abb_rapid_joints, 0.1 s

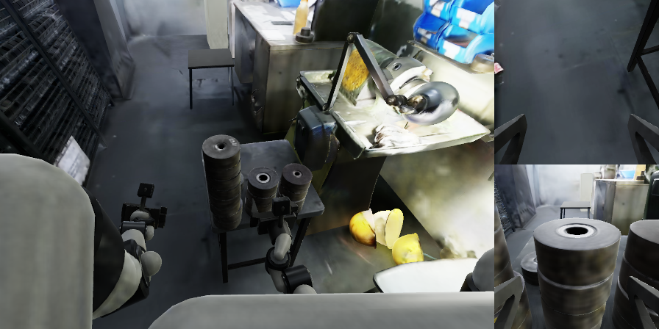R joints 29 2 -15 -95 -13 -20 3, 516 -40 141, 98 18 -2, 18 -98 0, 88. L joints -12 4 26 -41 -23 -1 -15, 577 361 -1, 75 10 -66, -2 -98 -18, 89. Torso joints 553. Base. Camera 64 58 723, 72 -5 -69, -3 -100 4
T_ROB_R: MoveAbsJ [28.8,2.3,-15.5,-95.1,-13.1,-19.6,3.3], vmax, fine, tool0;
T_ROB_R: g_MoveTo 88.4;
T_ROB_L: MoveAbsJ [-11.5,3.6,26.2,-41.0,-23.1,-1.2,-14.8], vmax, fine, tool0;
T_ROB_L: g_MoveTo 89.3;
Set_torso [553.3];
Set_base [0.0,0.0,0.0];

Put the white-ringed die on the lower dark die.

T_ROB_R: MoveAbsJ [25.8,-0.3,-14.7,-91.5,-13.8,-19.7,3.3], vmax, fine, tool0;
T_ROB_R: g_MoveTo 90.0;
